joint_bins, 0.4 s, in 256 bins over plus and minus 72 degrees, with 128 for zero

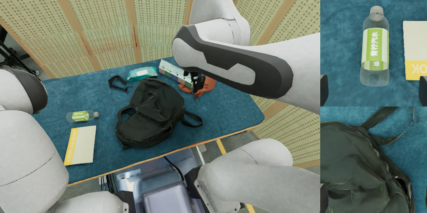R joints 6 -35 -1 -148 -1 113 50, 356 -219 330, 0 0 -100, -100 -2 0, 85. L joints 1 40 44 -91 -49 83 109, 531 475 191, -8 -64 -77, -99 13 0, 80. Camera 0 8 808, 50 -14 -86, -27 -96 0

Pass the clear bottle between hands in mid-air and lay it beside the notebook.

done
